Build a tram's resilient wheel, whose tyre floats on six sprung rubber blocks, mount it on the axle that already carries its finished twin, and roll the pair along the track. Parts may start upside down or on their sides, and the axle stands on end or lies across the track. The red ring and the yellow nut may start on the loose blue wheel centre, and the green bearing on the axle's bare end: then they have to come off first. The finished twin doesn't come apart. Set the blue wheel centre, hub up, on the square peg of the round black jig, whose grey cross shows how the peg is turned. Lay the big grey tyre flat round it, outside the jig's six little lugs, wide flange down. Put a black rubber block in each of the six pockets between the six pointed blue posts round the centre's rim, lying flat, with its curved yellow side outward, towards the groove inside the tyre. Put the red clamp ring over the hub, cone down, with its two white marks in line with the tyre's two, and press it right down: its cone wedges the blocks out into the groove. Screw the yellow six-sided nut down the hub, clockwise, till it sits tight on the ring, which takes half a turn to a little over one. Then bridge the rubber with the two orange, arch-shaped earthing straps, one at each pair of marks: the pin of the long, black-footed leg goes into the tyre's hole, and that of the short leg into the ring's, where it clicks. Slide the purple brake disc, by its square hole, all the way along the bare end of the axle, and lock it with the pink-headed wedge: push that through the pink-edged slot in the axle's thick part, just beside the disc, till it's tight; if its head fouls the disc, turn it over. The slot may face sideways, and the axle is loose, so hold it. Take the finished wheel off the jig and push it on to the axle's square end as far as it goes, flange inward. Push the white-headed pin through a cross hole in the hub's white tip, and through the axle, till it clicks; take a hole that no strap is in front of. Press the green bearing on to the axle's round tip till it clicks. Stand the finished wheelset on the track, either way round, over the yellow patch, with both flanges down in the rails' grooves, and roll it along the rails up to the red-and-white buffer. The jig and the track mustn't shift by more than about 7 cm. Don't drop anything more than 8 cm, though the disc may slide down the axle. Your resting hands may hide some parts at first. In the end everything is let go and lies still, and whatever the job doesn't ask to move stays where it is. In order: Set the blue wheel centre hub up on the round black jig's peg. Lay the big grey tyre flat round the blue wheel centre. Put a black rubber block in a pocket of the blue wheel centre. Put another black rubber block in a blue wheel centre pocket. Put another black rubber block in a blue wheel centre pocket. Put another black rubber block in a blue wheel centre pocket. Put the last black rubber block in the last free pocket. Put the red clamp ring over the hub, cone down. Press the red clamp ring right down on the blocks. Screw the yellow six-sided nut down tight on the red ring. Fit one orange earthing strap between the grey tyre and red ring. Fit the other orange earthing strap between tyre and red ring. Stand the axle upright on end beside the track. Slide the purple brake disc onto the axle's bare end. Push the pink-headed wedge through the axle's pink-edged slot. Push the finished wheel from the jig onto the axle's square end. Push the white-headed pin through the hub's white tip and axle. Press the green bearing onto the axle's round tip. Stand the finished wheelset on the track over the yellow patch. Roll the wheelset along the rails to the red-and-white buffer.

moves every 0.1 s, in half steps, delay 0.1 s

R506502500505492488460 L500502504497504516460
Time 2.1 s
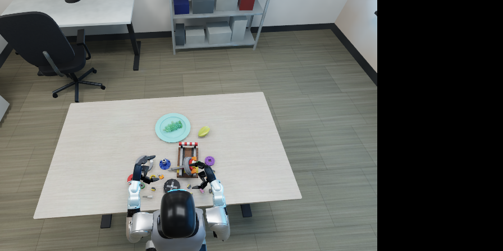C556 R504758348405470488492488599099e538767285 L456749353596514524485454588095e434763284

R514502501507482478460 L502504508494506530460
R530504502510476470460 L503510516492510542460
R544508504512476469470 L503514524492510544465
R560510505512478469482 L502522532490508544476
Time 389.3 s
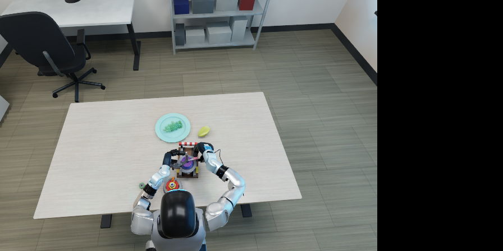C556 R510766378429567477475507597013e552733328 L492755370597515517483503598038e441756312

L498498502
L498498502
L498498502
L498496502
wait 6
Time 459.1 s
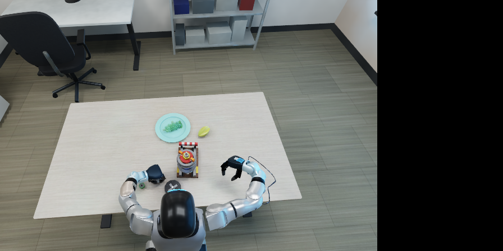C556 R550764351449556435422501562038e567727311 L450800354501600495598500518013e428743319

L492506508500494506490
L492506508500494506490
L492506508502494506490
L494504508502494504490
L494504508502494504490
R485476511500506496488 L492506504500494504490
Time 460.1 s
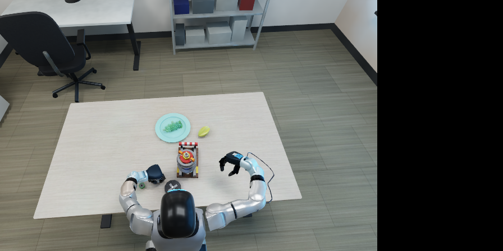C556 R546756354447559439427504568031e568721309 L450800354501600495598500518013e428743319

R460460534500508494500 L496506500498496504526
R450446539502510494500 L494506500498496504519
R464462528500508496500 L492508500498496506515
R463466528500508494500 L488498499498496506512
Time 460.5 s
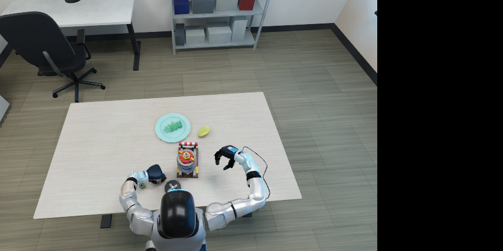C556 R540749360445560442431506572030e568719310 L451800354502600495599499517022e428742319

R454460536500508494500 L488486501498496506511
R446450543502508494500 L488476499498494506510
R462464532500508494500 L488478503500494502509
R464468530502508494500 L501472510506496498496
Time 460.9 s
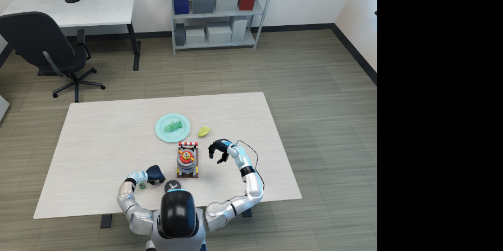C556 R531742366444561444434508575030e565718315 L449799352497600492598505517027e426742317

R454462536502508492500 L507464518512496497500
R442454543504508492500 L507458520514494495500
R462466532502510494500 L507464522512494495500
R464474532502512492500 L509468518518496495500
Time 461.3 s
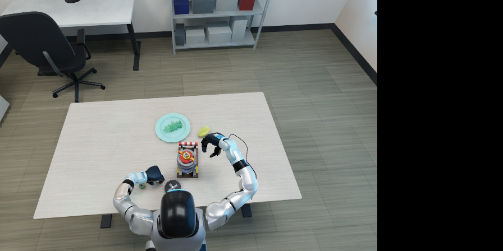C556 R522735371444563446437509577030e560717322 L449797351495600494598506517028e422741314

R452474536502512492500 L507470516526496497500
R436468543503512490500 L505468514532496500500
R464478530502512492500 L507470520526496499500
R461496524503516490500 L509470518528496499500
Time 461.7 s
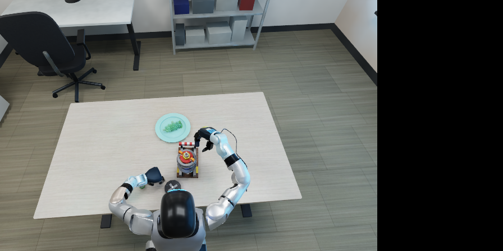C556 R513731377443565449441511580030e553715329 L449795350494600505598505518028e418740310

R447510521505520488500 L507470514534496502500
R439508521507518488500 L505470510534496502500
R454518504507512490500 L507466514536496502500
R466526492506508492500 L507468514534496502500
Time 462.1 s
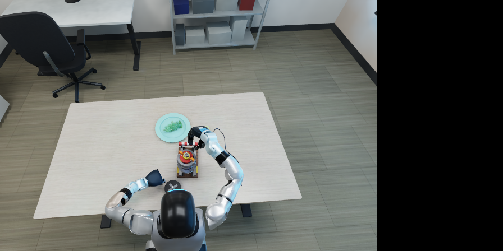C556 R505733380441567454450515585030e547715333 L450794348492598519598505518028e415740305

R469528486506502494500 L505470512534496502500
R476516491506500496500 L503472516526496501500
R488502497508500498500 L501474514530498504500
R494496502508500498500 L503476510538498504500
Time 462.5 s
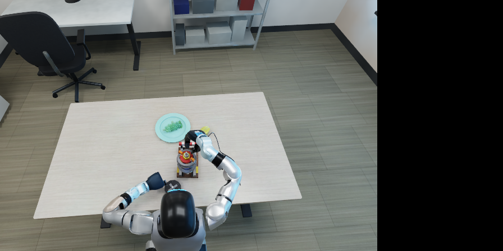C556 R501738377442568456453516587030e546716334 L451793346490594532598504519028e414741300

R496494504506498498500 L502480508546496506500
R498490506506500498500 L503480514550498507500
R498490506506498498500 L501488520536498504500
R496490504506498498500 L499496522522500501500
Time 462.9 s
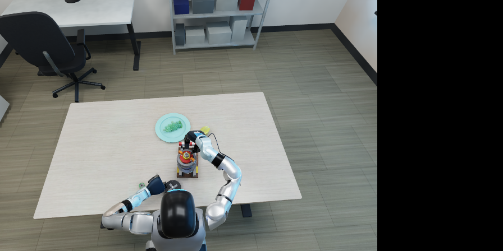C556 R500739377442568456452516587030e546717334 L452793345486584552598504521028e414743295

R496490504506498498500 L495504522512498501500
R496490504506500498500 L493506520508498500500
R496490504506500498500 L493504522508498500500
R496490504506498498500 L493504522508498500500
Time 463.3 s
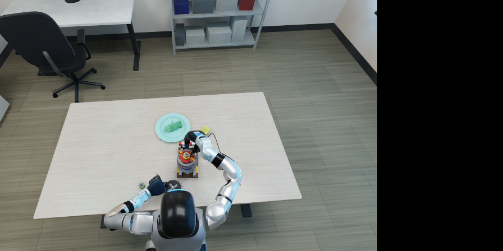C556 R500739377442568456453516587030e546717334 L452795347486581557598503520028e415746295

R496490504506498498500 L493502520506498500500
R496490504508498498500 L493498516
R496490504508498498500 L495494514
R496490506506498498500 L497490512
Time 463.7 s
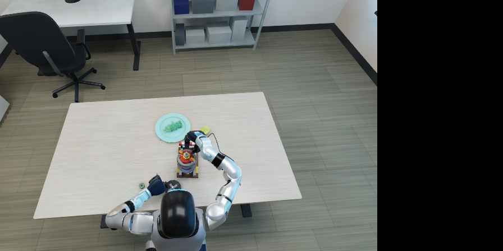C556 R500739377442568456453516587030e546717334 L452797348485580558598504520028e416747296

R498490506506500498500 L497490512
R496490506506500498500 L497490514
R496490504508498498500 L497488514
R496490504508498498500 L497490514
R496490504508498498500 L497490512
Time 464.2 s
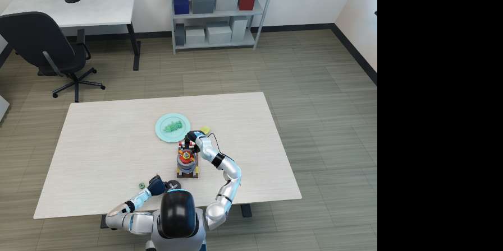C556 R500739377442568456453516587030e546717334 L452797348485580558598504520028e416747296

R496490506506498498500 L497490512
R498490506506498498500 L497488512
R498490506506500498500 L497488512
R496490504508498498500 L497488512
R496490504508500498500 L495490512
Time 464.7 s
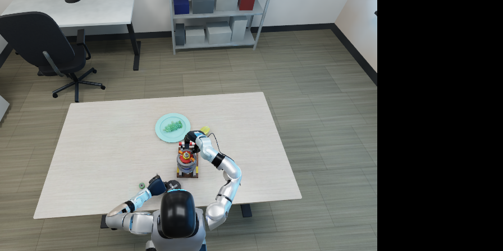C556 R500739377442568455452516586030e546717334 L452797348485580558598504520028e416747296

R496490506508498498500 L495490512
R498490506506500498500 L498496508
R498490506506498498500 L498500504500498500500
R496490504506498498500 L496506500
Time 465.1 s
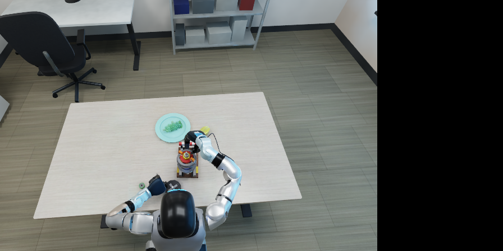C556 R500739377442568456453516587030e546717334 L452797348485580558598503520028e416747296

R496490504508498498500 L496508498498498500500
R496490506508500498500 L496504500
R496490506506500498500 L498500504
R498490506506500498500 L498498504
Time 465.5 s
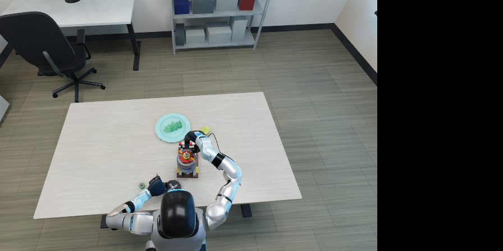C556 R500739377442568456453516587030e546717334 L452798347485581557598504521028e416747296

R496490506506498498500 L498496506
R496490504508498498500 L498496506
R496490504508498498500 L498496506
R496490504508498498500 L498496506
R498490506506500498500 L498496506
R498490506506500498500 L498496506
R498490506506500498500 L498496506
R496490504508498498500 L498496504
R496490504508498498500 L498496504
R496490504506498500500 L498498504
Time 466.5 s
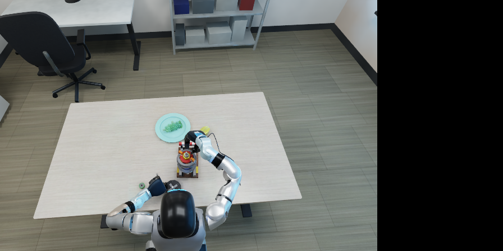C556 R500739377442569456453516587030e546717334 L452798347485581557598504521028e417747296

R496492504 L498498504
R496490504 L493496514504498498509
R496490504 L493494522506498498509
R496492504 L493494520504498498506
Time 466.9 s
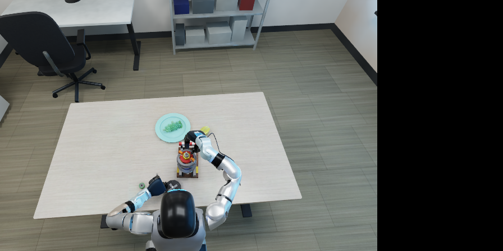C556 R500739377442569456453516587030e546717334 L451798348485580558598503521028e417747296

R496492504 L495496512502500498505
R496492504 L498498504500500500505
R496492504 L498506506500500500505
R496492502 L498510508500500500505
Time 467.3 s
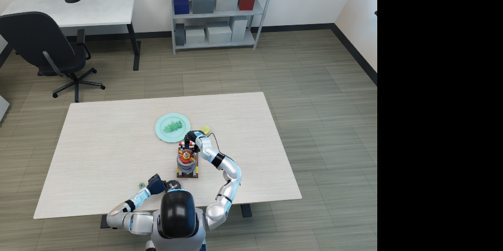C556 R500739377442569456452515587030e546717334 L451798350485579559598503521028e417748297

R496492502 L497514510500500500505
R498492504 L498514508500500500505
R498494504 L498516506500500500505
R498494504 L498516506500500500505
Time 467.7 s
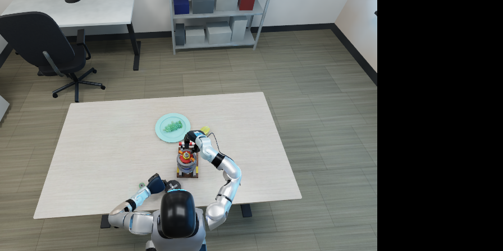C556 R500738377442569456452515587030e546717334 L450800352485579559598502521029e418749298

R498494502 L498512504500500502505
R498494502 L498510500498500502505
R498494502 L498510496496500504505
R498494502 L498510496496500502505
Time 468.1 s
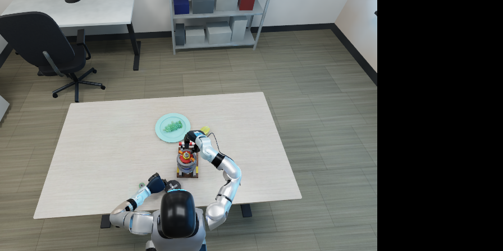C556 R500738377442569456452515587030e546717334 L451800353487578561598500521029e419750299

R498494502 L498510494
R498494502 L498510494496500504469
R498496502 L498510494496500504469
R498496502 L500510494494500502481
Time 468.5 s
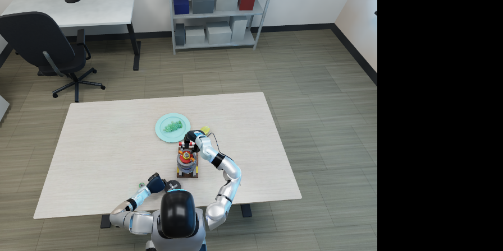C556 R500738377442569457452515587030e546717334 L450800353486578561598501521018e419750299

R498496502 L498510492494500502490
R498496502 L498510492494500502490
R498496502 L498510492494500502490
R500496502 L498510492
R500496502 L498510492
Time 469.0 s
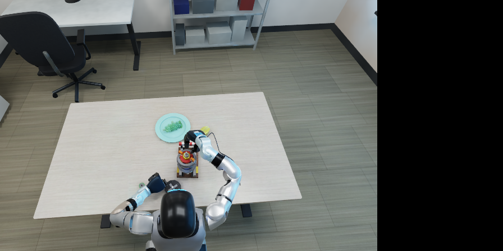C556 R500738378442569457452514587030e546717334 L450800353486578561598501521013e419750299

L498510492
L498510492
L498510494
L498508494
L498508494
L498508494
L498508494
L498508494
L498508494
L498508494
L498508494
L498508494
L498508494
R500504500 L498488494
R498508500 L498468494
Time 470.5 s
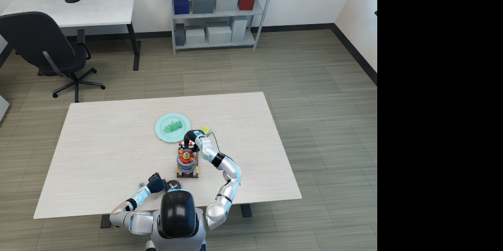C556 R500738378442570457452514587030e546717334 L450800353486578560598501521013e419749299

R494514496 L504446494500500496490
R492518492 L512424503507500484490
R490518491 L526412505509500476490
R490516491 L534410502509502474490
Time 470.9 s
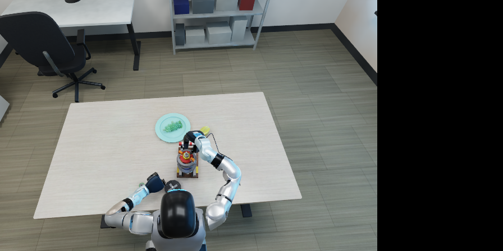C556 R499739377442570457452513587030e545717334 L450793351487581558598501521013e415745297

R492514494 L542408500509502472490
R496512494 L530430502509500478490
R494512494 L534430500509500480490
R494514494 L538426500509498480490
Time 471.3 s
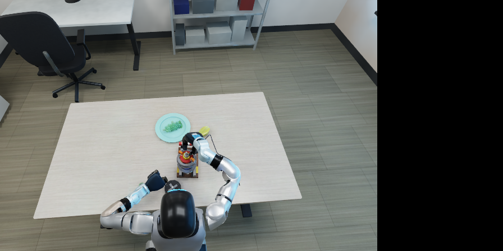C556 R498741376442570458452513587030e545718334 L455782350498581559597488520013e412741296

R494514494 L546416498511500479490
R496512494 L536434500509498482490
R498508496 L536434498509498482490
R498506498 L542430498509498480490
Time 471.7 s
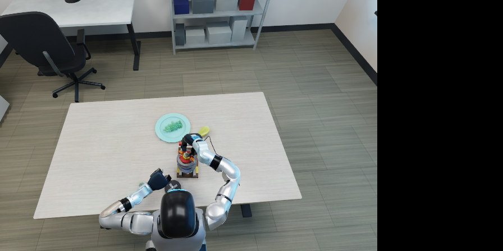C556 R497742375442570458452513587030e545719335 L462772348505580560596479520013e412740296

R500504498 L550420495511500479490
R500504500 L536440500511500485490
R502504500 L538440500509500484490
R502504500 L544436498509498480490
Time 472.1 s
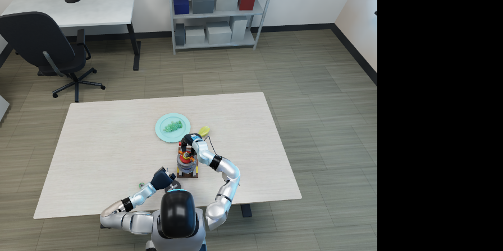C556 R496742375442570457452513587030e545719335 L469763347512578562594470519013e413741297

R502504500 L544436496509498480490
R502504500498502500472 L546436496509498480490
R502504500500502500472 L552432497511498479490
R500504498500502500483 L544442496511500481490
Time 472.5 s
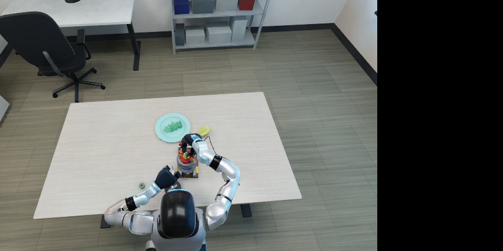C556 R496742375442570457452513587014e545719335 L478755346520575563590461519013e416744300

R502504500 L544448496509500480490
R502504500 L550446499509498476490
R502504500 L552446499509498474490
R502504500 L544464506509498472490
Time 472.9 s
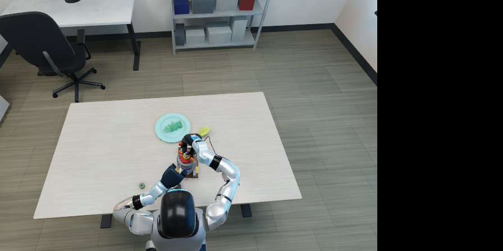C556 R496742375442570458452513587008e545719335 L488747345529571564585449517013e423750305

R502504500 L539478514510498470490
R502504500 L535484518510498470490
R502504500 L519486513509498480490
R502504500 L505494514509498486490
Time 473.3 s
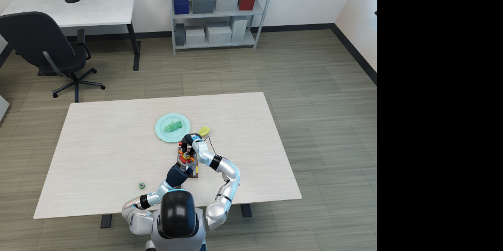C556 R496742375442570458452513587008e545719335 L495745347540564565576437516013e430754307

R502504498 L499498518509498490490
R502504498 L499502518505498490490
R502504498 L499500516505498490490
L499498514505498490490
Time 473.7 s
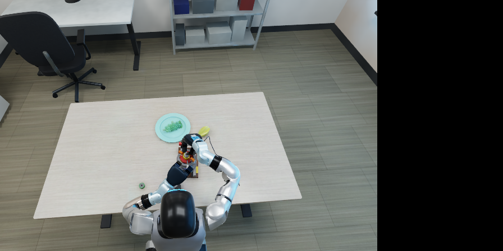C556 R496742375442570458453512587008e545719335 L495747349541562567574434515013e431755307

L499496516507498490490
L497496516506498492490
L497492512504498492490
L498488506504498494490
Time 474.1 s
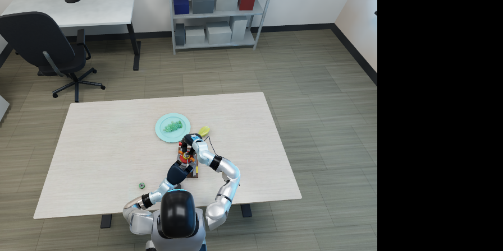C556 R496742375442570458453512587008e545719335 L496749351543561567573433515013e431755307

L498484504504498494490
L498484502506498494490
L500484502506498494490
L500484502506498494490
L498484502506498494490
L498484502506498494490
L500484502506498494490
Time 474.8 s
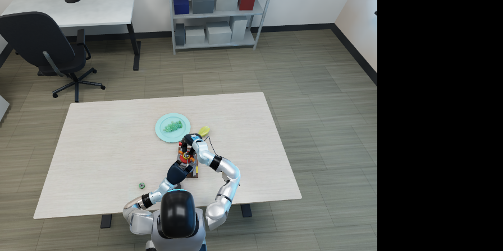C556 R496742375442570458453512587008e545719335 L495749352543561567572432515013e431755307

L500484502506498494490
L498484504506498494490
L498484504506498494490
L498484502504498494490
L500484502504498494490
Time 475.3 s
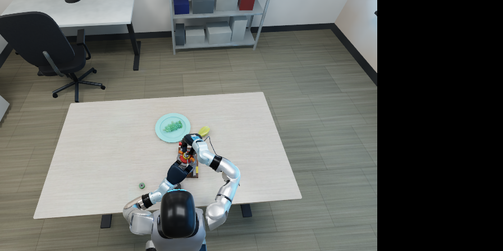C556 R496742375442570459453512587008e545719335 L496749352543560567572432515013e431755307

L498490502502498496490
L496496502500498498490
L496500500498500498490
L496504500498500500490
hold
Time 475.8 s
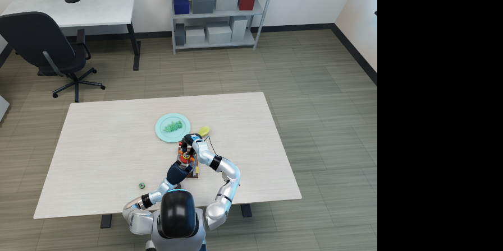C556 R496742375442570459453512587008e545719335 L495751351543562565573433516013e431755307

L498492502
L500490500
L500490500504498496490
L500488502504498496490
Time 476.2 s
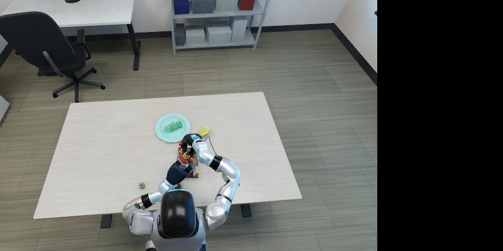C556 R496742375442570459453512587008e545719335 L495752351543563564573434517013e431755306

L500488502504498496490
L498486502506498496490
L500486502506498494490
L500486502506498494490
L500486502506498496490
L500486502506498496490
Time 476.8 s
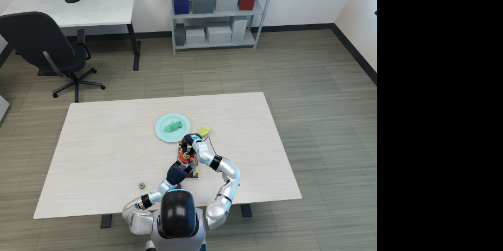C556 R496742375442570459453512587008e545719335 L495752351543564564573434517013e431755306

L500486502504498496490
L500486502504498496490
L500478504508498496490
L502470508512496495490
L501466510514496495490
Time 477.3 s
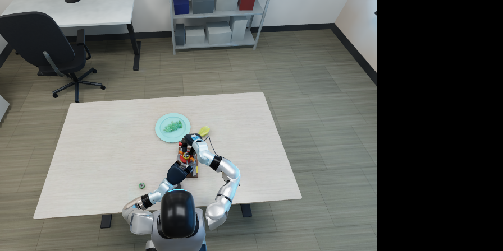C556 R496742375442570459453512587008e545719335 L495752351542564565574434517013e431755306

L501464512516494497490
L501470514516494499490
L501476516518492497490
L499482512514494497490
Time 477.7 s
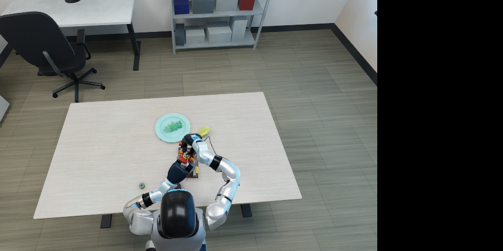C556 R496742375442570459453512587008e545719335 L496749353540560569574434514013e432755308

L500482508510498497490
L500482502508500496490
L500482502506500494490
L500484502506498494490
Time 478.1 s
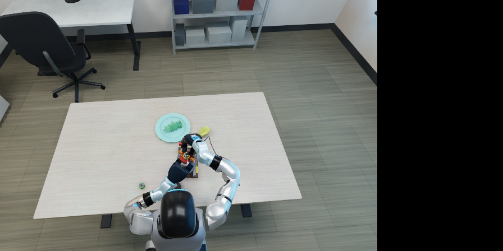C556 R496742375442570459453512587008e545719335 L496749354540558571574434513013e432755308

L500484502506498494490
L498484502506498496490
L498484502506498496490
L500484500506498494490
L500484502506498494490
L500484502506498496490
L500484500506498496490
L500484500506500496490
L500482500506500494490
L500482500506500494490
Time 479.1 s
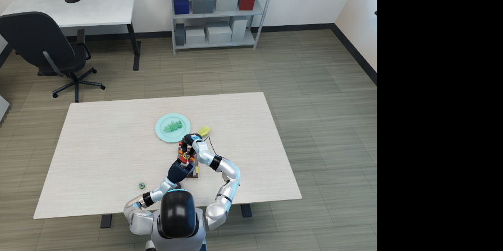C556 R496742375442570459453512587008e545719335 L496749354539559571574434513013e432755308

L500482500506500494490
L502484500506498494490
L500486504506498494490
L500490506506498494490
L498492508506498496490
L500494508504500496490
L500494508504500496490
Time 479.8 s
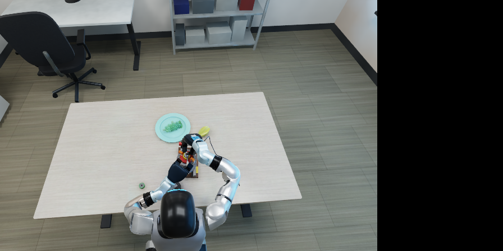C556 R496742375442570459453512587008e545719335 L496750355539558571574434513013e432755308

L500494508506500494490
L498492508506498496490
L498490506
L497490510
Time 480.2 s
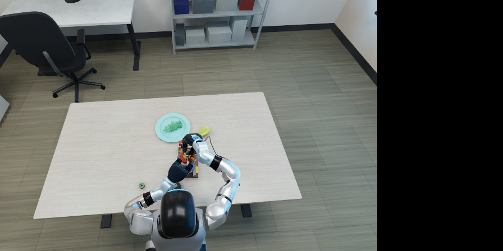C556 R497742375441570459453512588008e545719334 L496751355541557572573433511013e432755309

L495490516
L495488522
R496502496 L493488524502496496490
R494502496 L489486527502494496490
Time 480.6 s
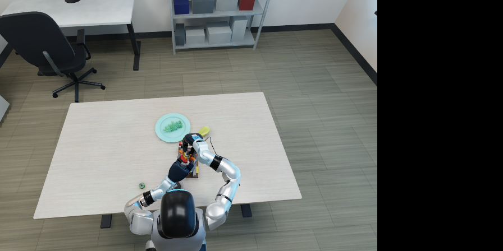C556 R497742376441570461455511588008e545719334 L497751356542557570574434510013e433755309

R494502494496494500496 L486484529504492494490
R492502492496494500496 L485482527504490494490
R492502492496494500496 L487484519504490496490
R496500496 L493484510506494496490
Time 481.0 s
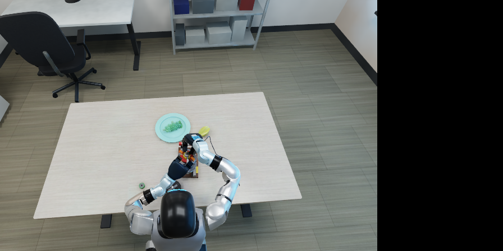C556 R497742376442570460453511588008e545720335 L496751359541558570574434512013e433754310

R496500496 L493484510506494496490
R496502496 L493484510506494496490
R496502496 L493482510506494496490
R496500496 L493482510506494496490
R496500496 L493482510506494496490
R496502496 L493482510506494496490
R496502496 L493482510506494496491
R496500496 L494484508506496496491
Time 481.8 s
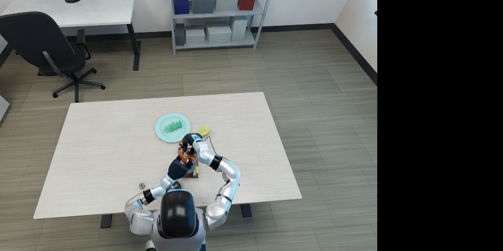C556 R497742376442570460453511588008e545720335 L496751359541558570574434512013e433754311

R496500496 L494486508506496496491
R498500496 L498490502
L500492500
L502492500
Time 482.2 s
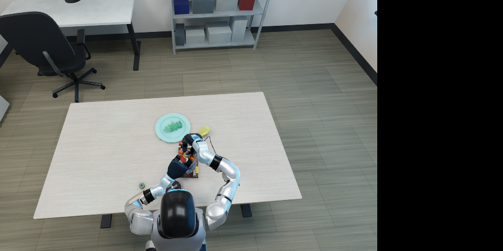C556 R497742376442570459453512587008e545720335 L495750360539557572573433513013e433754311

L502492498
L502492498
L502492498
L502492498
L502492498
L502492498
L502492498
L502494498
L502494498
L502494498
L502494498
L500490500498500498491
L500486502496500500491
L500488502496500500524
L500490502500500498524
